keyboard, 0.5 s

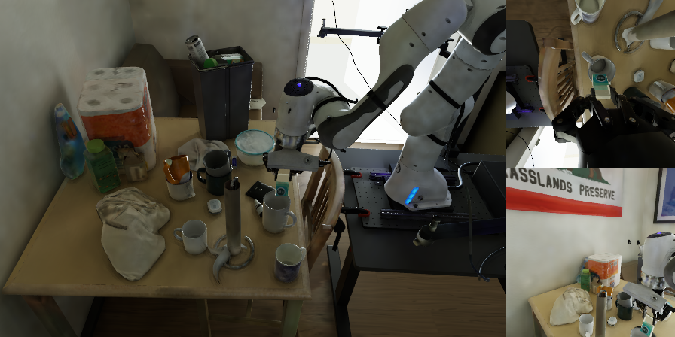R 111 794 864, -3 99 14, -100 -3 6, 40. Camera 1000, 2 66 75, 100 -2 0

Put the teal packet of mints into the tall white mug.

> a1 f6 s7 i1 q1 l1 x40
